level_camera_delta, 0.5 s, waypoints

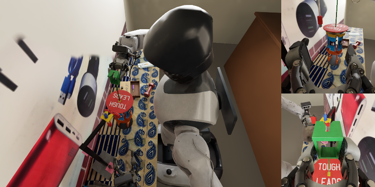R -127 522 463, -22 10 -97, -97 -1 22, 48. L -77 681 133, -28 -16 95, 96 0 29, 68. Camera 1055, 0 82 57, 100 0 0

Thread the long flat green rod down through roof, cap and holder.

R499575501500502499494 L500500500500499501501
